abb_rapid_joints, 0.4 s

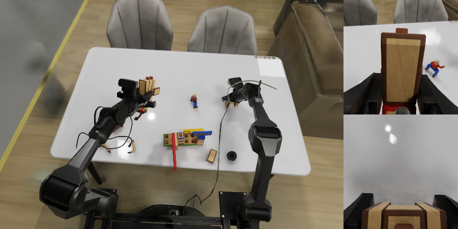R joints -1 135 -115 11 48 -18, 558 -265 39, 38 15 -91, 27 -96 -5, 63. L joints -16 82 -65 -16 20 9, 398 160 275, 83 -30 -48, -30 -95 7, 31. Camera -101 13 960, 51 4 -86, 7 -100 0
T_ROB_R: MoveAbsJ [-1.2,134.8,-115.0,10.8,48.0,-17.8], vmax, fine, tool0;
T_ROB_R: g_MoveTo 62.9;
T_ROB_L: MoveAbsJ [-15.7,81.8,-65.0,-16.4,19.9,8.6], vmax, fine, tool0;
T_ROB_L: g_MoveTo 31.2;

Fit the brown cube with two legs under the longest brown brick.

T_ROB_R: MoveAbsJ [-0.2,134.7,-114.4,8.0,40.2,-12.1], vmax, fine, tool0;
T_ROB_R: g_MoveTo 22.5;
T_ROB_L: g_MoveTo 0.0;
